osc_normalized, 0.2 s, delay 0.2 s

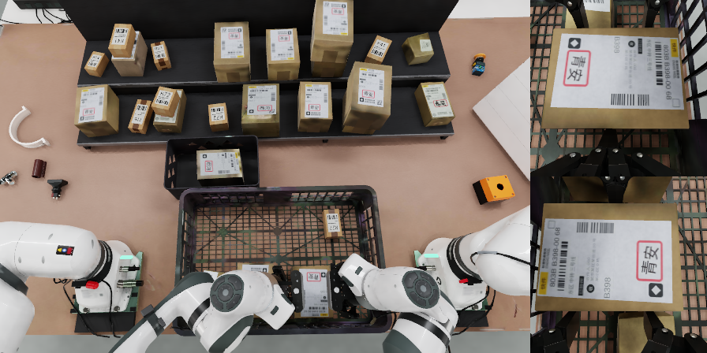R -87 -159 75, -1 29 -96, 100 1 -1, 71. L -85 -25 75, 1 -39 -92, -100 -1 0, 0. Camera -90 32 1040, 34 0 -94, -1 -100 -1

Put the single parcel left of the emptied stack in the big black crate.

[0.145, 0.033, 0.233, 0.001, 0.002, -0.007, -1.00, 0.069, 0.009, 0.211, 0.000, 0.002, 0.013, 0.06]
